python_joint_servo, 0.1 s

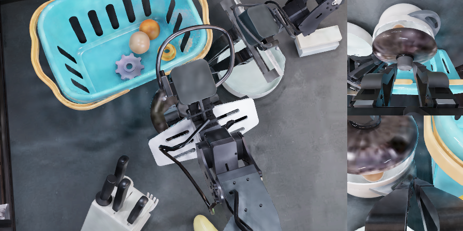R joints 29 8 55 -68 73 145, 70 -204 61, 87 26 -43, 35 -93 14, 0. L joints 11 28 -5 5 22 -9, 116 -135 105, 16 -68 -72, 97 25 -2, 26. Camera 159 38 771, -3 -23 -97, -99 15 0
right.servo_j([0.509, 0.145, 0.957, -1.189, 1.273, 2.527])
right.gripper.move(0.000)
left.servo_j([0.185, 0.493, -0.087, 0.088, 0.393, -0.159])
left.gripper.move(0.026)

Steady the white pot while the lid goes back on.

right.servo_j([0.496, 0.145, 0.942, -1.194, 1.273, 2.520])
left.servo_j([0.180, 0.495, -0.071, 0.091, 0.372, -0.166])
left.gripper.move(0.000)
